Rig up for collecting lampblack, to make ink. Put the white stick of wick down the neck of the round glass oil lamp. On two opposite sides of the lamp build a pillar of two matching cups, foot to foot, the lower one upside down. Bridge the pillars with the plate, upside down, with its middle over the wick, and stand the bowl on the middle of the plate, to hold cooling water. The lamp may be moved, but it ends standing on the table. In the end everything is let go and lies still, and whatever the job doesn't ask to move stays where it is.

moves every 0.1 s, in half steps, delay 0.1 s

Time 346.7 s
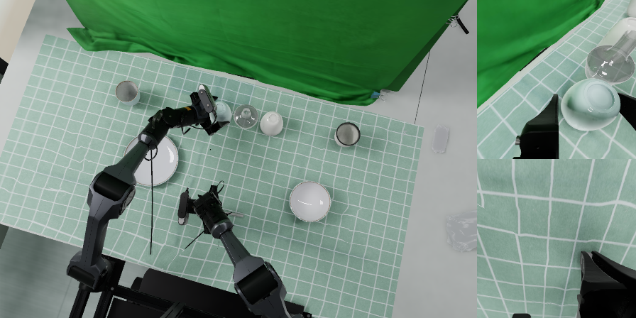C580 R480829267501600501514499599008 L488820347568566530542499409085

R501500502500500500493 L493492498
R501500502500500500493 L487486498
R501492502 L465466487
R500484500 L446448478498500501500
R504458513507506504493 L421424465501486502500
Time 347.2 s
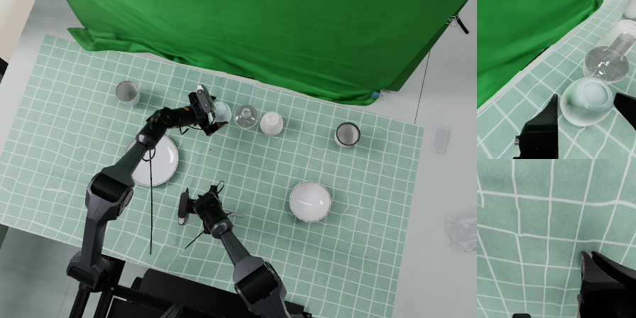C580 R480829267501600501514499599008 L485817346568567530542498409085

R506434529513512509493 L408408454501472502500
R515418565527528521493 L418416453502466501500
R523414593540540530493 L433430463502462501500
R534414611548550538493 L455458480502472501500
R540416616552552541493 L470480490502482499500
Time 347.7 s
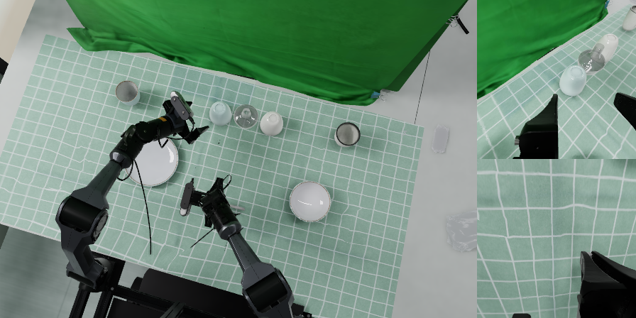C580 R481819274494599512525490596008 L471801337562567540555499417085

R545414612552552543493 L486494494500492500500
R549410611552550543493 L493500498
R551404610553548545493
R551398612555548547493
R547396613556546550493
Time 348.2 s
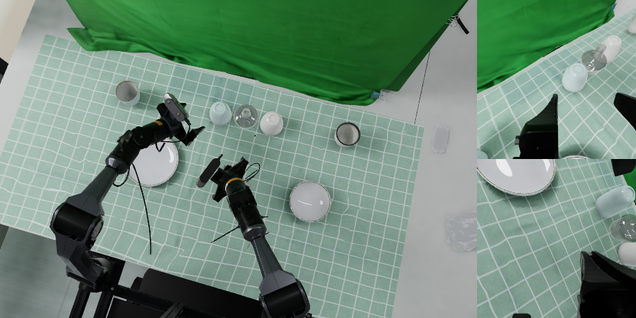C580 R491803299480582553564470571008 L467798336559567545561499421085

R546394616556542550493
R544394616559538552493
R543396619559536554493
R537402620560532556493
R536404619562528555493
